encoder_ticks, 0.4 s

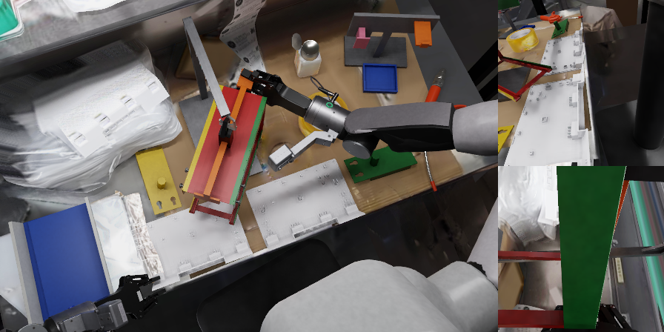R joints 64 63 -108 -104 -11 15 -37, 517 -138 181, 86 51 -1, 5 -5 100, 21. L joints -11 77 52 -92 -27 -36 -52, 262 224 30, -1 -82 -57, -97 15 -20, 20. Camera 135 75 1077, 24 -13 -96, -49 -87 0
2780,2765,819,864,1925,2214,1633,21,1923,2926,2637,1004,1746,1641,1451,20

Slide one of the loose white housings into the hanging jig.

2780,2765,819,864,1925,2214,1633,0,1922,2926,2639,1003,1746,1641,1451,0
